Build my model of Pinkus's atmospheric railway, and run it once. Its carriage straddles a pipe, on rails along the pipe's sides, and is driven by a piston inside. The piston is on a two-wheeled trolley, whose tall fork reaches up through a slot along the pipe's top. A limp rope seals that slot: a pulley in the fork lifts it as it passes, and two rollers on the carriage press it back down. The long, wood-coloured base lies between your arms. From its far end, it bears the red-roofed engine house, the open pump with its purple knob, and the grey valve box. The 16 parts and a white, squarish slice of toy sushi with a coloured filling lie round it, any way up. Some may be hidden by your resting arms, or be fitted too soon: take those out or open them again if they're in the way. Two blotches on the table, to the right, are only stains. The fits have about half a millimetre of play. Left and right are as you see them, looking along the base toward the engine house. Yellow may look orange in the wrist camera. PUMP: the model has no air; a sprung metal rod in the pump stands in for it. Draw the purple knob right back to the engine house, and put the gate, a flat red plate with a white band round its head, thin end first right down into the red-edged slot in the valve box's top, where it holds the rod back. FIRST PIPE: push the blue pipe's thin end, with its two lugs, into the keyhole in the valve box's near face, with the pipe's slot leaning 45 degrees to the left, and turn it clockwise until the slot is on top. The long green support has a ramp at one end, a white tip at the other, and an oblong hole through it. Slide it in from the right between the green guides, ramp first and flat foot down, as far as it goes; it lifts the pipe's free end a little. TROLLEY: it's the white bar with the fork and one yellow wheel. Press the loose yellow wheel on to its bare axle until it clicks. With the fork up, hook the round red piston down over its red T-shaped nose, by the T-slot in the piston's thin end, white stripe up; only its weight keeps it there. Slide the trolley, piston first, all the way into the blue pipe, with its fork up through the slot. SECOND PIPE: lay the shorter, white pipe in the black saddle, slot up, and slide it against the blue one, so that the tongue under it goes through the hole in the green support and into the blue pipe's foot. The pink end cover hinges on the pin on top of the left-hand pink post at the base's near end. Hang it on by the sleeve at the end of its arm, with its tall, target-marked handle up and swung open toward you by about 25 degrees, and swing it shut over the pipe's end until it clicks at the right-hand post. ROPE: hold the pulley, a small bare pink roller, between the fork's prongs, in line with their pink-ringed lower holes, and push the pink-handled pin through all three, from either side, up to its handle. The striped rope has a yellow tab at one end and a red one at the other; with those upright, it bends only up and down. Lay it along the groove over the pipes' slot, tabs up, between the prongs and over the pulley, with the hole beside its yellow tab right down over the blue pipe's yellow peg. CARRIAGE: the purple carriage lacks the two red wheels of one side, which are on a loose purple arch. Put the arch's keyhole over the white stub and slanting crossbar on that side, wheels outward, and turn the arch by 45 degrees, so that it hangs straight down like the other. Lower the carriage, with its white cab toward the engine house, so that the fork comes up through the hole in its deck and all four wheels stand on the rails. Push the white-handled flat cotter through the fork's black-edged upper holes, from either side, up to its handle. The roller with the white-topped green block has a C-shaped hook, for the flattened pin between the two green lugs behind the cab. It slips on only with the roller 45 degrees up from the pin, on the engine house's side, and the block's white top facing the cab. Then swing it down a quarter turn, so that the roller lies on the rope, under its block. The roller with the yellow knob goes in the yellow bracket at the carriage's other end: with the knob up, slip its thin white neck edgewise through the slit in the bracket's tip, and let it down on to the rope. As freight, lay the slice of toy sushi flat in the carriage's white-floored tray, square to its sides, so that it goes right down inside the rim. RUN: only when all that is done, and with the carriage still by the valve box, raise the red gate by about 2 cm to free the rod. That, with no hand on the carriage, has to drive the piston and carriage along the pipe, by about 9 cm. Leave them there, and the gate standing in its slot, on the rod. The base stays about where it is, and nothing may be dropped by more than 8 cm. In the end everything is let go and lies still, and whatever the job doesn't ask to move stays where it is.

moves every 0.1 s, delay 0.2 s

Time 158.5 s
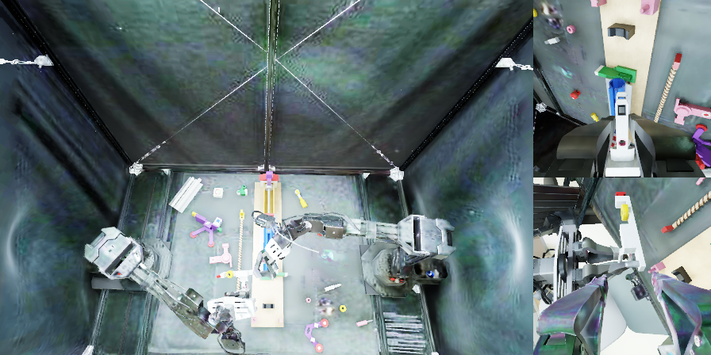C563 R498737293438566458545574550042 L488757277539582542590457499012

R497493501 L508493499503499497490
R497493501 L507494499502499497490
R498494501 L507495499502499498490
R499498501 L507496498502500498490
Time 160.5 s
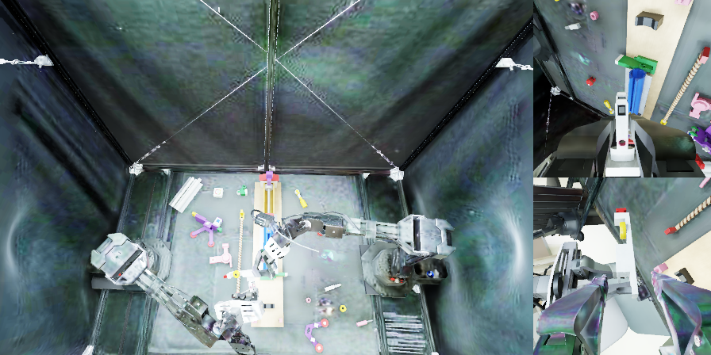C563 R497736293437565458544575550042 L495750277544575550587450499012

hold
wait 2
R497502498
R494504496
R493507494
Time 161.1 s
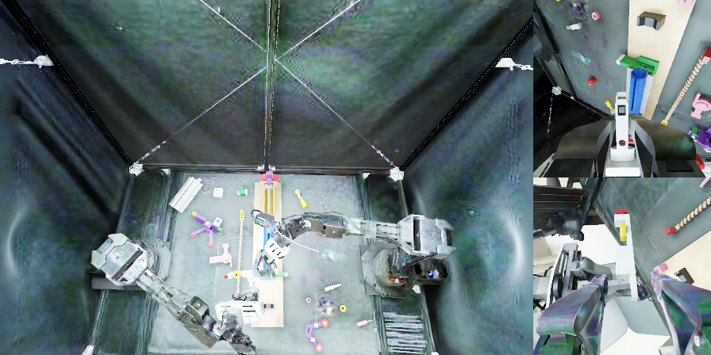C563 R497736293437565458544575550042 L495750276544575550586450499012

R493506493
R494506491
R494505492
R495503493
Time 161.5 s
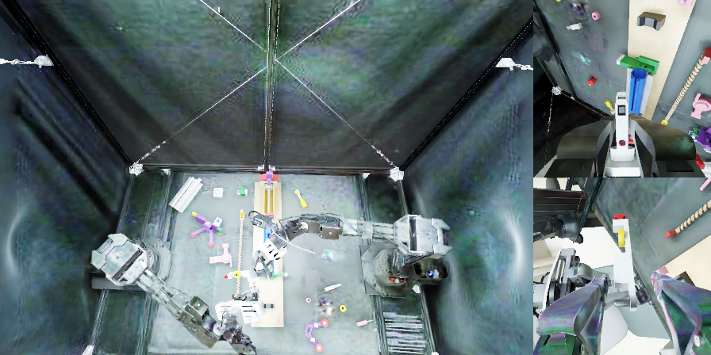C563 R495738292437565458545575549042 L495750276544575550586450499012

R496503494
R497503493
R497503494
R497503493
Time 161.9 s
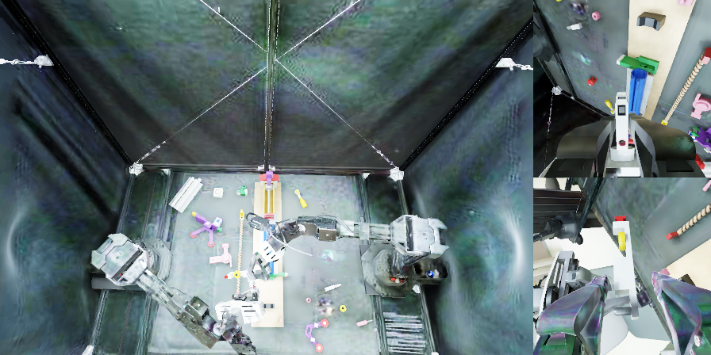C563 R493740291437565458545575549042 L495750276544575550586450499012

R497502494
R496502493
R496502494
R497501494
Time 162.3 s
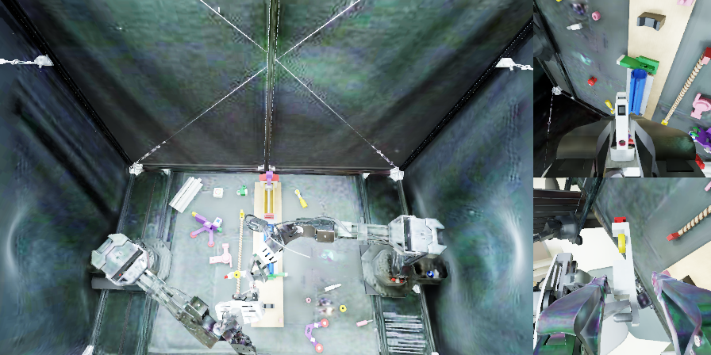C563 R492741291437565458545575549042 L495750276544575550586450499012

R498501495
R497502494
R497502494
R497503493
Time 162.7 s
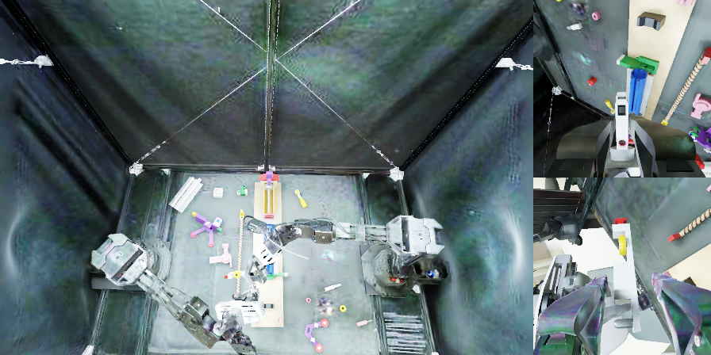C563 R491742290437565458545575549042 L495750276544575550586450499012

R497502494
R498500495
R499500495
R500498496
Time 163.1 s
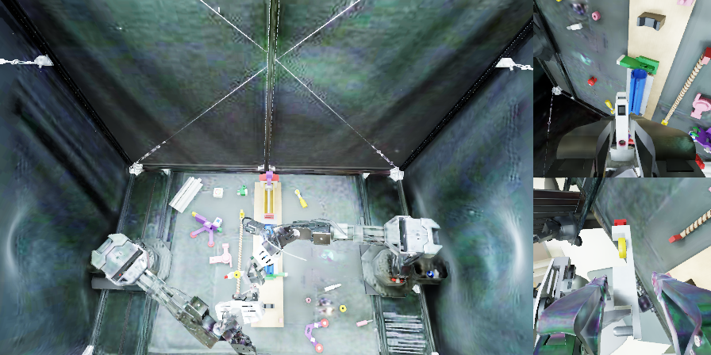C563 R490743289437565458545575549042 L495750276544575550586450499012

R500499496
R500499495
R500498496
R500500498
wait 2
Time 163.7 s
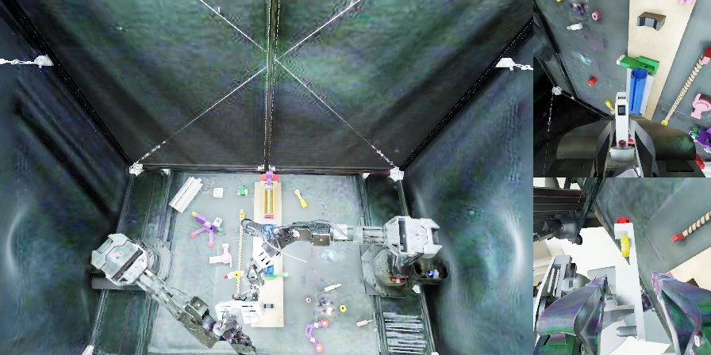C563 R490743288437565458544575550042 L495750276544575550586450499012

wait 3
R500500500500500499460
R500500500500500499460
R501499500500500499472
R500500500499500500480
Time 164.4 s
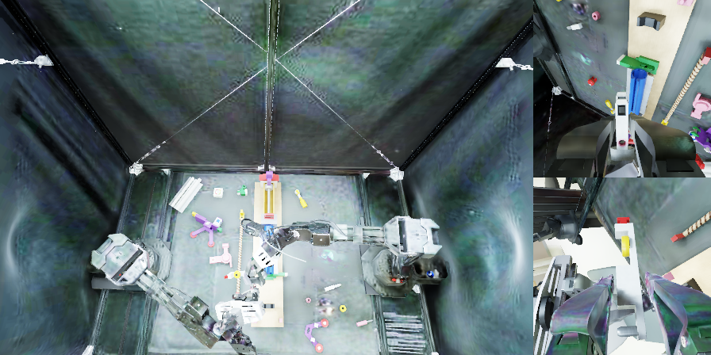C563 R490743288437565458544575549025 L495750276544575550586450499012

R500501500499500499480
R501500500499500500480
hold
hold
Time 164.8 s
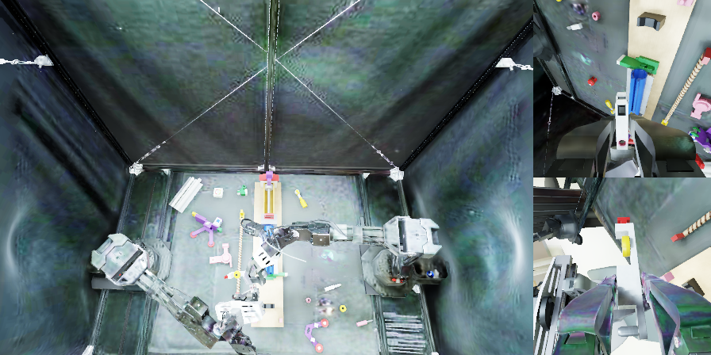C563 R490743288437565458544575549022 L495750276544575550586450499012

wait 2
L499501500500500500520
L499501500500500500520
L499501501500500500516
R501502501
R501502501
hold
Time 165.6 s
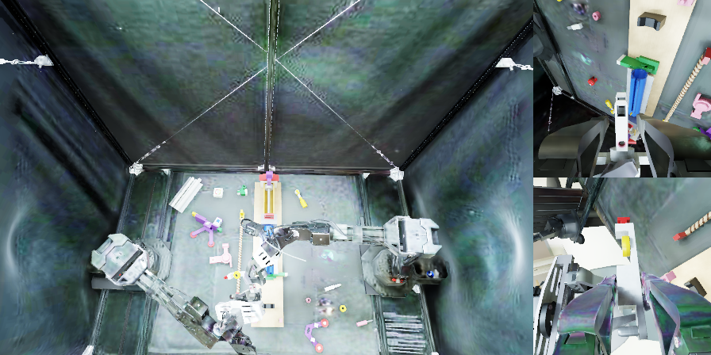C563 R490743288437565457544575548022 L495750276544575550586450499030

hold
hold
hold
L497492496
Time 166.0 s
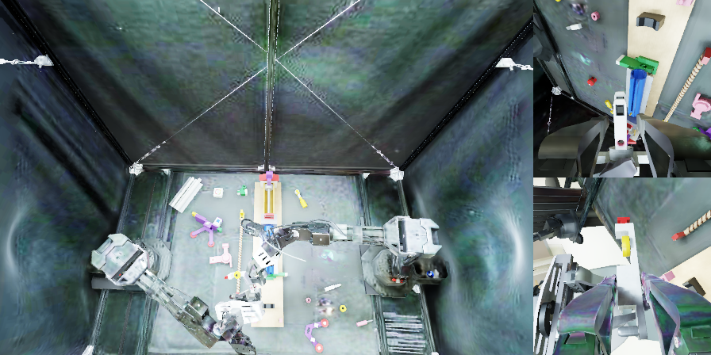C563 R490743288437565457544575549022 L495750276544575550587450499030

L493486493
L488476485
L485469479
L489476485
L495486492
L500494498
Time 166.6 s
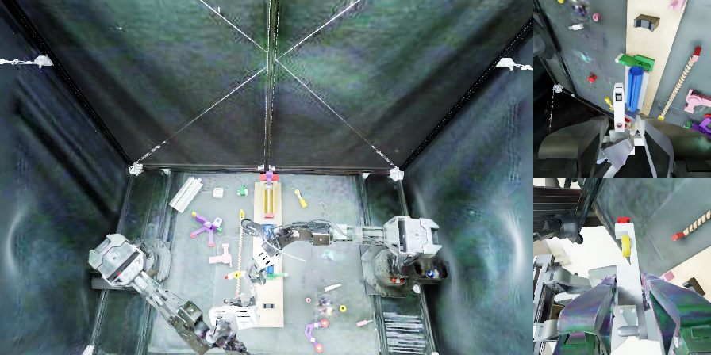C563 R490743288437565457544575549022 L491744272544575550587450499030

L501495499
L502495499
L502495499
L501496500
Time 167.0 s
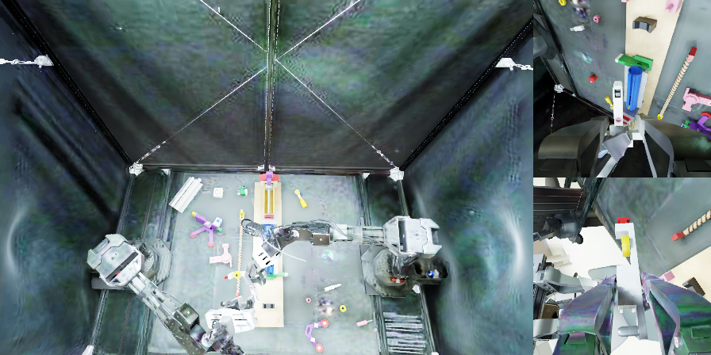C563 R490743288437565457544575549022 L490743271544575550587450499030

hold
hold
hold
hold
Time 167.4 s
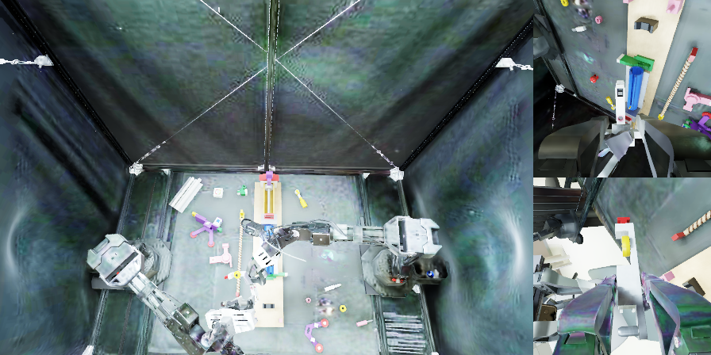C563 R490743288437565457544575549022 L490742271544575550586450499030

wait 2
R505501499501499499490 L501496504500499498511
R511503498 L503491508500498497511
R515504497 L503488512500498496506
R516504497501499499490 L504488513500497496500
R515505497 L504487513500497496500
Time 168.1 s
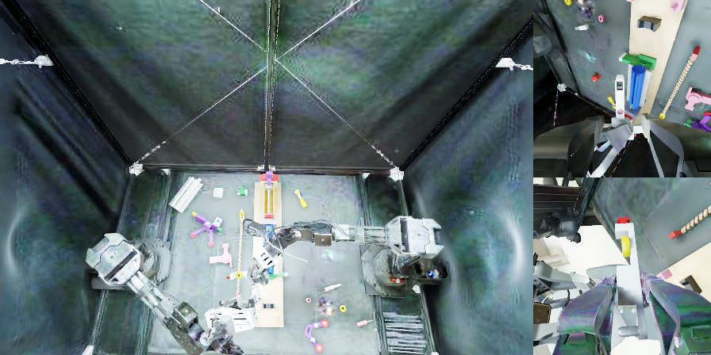C563 R492744288438566458545574550022 L490740272545574550585448499040

R516505496502498499490 L504489513500497496500
R516506496 L504488514500497495500
R515505495 L504489512500497495500
R514505495501499499490 L504489512500497496500
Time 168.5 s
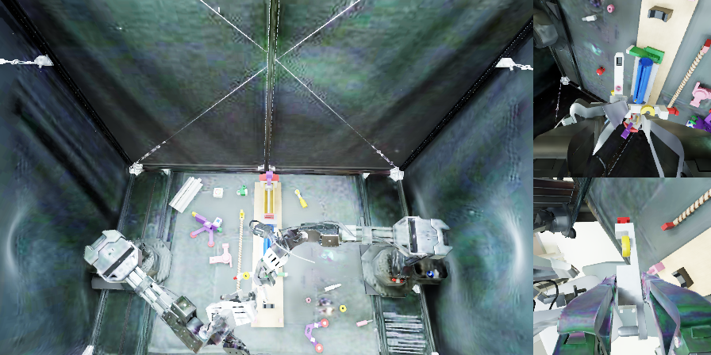C563 R498745287439567458544573552022 L491735276547572551583444502040

R515506495 L504488512500497496500
R515507496 L504487513500497495500
R515507496501500499490 L503486513500497495500
R515507496 L503486512500497495500
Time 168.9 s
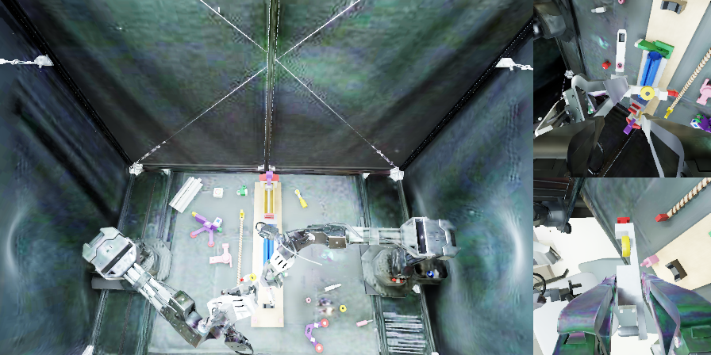C563 R503746286439568458544572553022 L492731279549570552580440504040

R516507495501499499490 L504487512500497495500
R516508496 L503487512500497495500
R515507496 L503488512500497495500
R514508496501501499490 L504487511500497494500
